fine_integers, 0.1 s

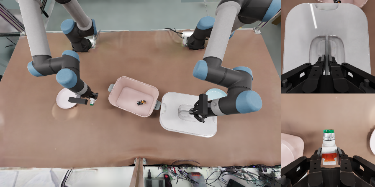R 574 -300 188, 0 1 -100, -16 -99 -1, 30. L 695 309 257, -6 -33 -94, -98 20 0, 7. Camera 822 27 940, -34 -1 -94, 2 100 -2
57389,-30022,18791,-31264,2476,14,2986,69476,30906,25677,18103,-22127,3180,723

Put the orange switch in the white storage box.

54725,-18967,21761,-31339,-1623,23,40,69474,30903,25697,18119,-22112,3171,29
